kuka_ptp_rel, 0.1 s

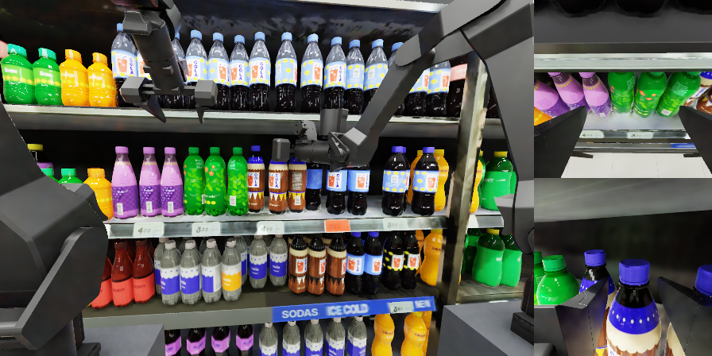R joints 23 105 49 59 -10 1, 462 -23 215, 84 54 6, 54 -84 -1, 46. L joints -1 69 73 -44 -1 0, 352 250 287, 77 1 -64, 1 -100 0, 86. Camera -134 77 194, 99 -8 -11, -8 -100 1

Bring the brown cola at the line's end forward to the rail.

R: PTP_REL {A1 3.66, A2 -0.42, A3 -0.45, A4 -0.08, A5 8.07, A6 -0.28}
R: GRIP(46.3)
